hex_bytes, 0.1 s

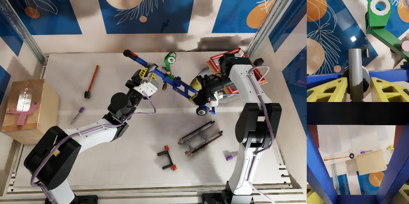R 161 757 451, -79 61 -5, -11 -22 -97, 64. L -15 639 473, 48 -16 86, 77 55 -32, 24. Camera 905, 0 88 48, 100 0 0

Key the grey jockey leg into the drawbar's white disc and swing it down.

7FF7FA8028027FD7F5C148007FE7D9800800800BB4
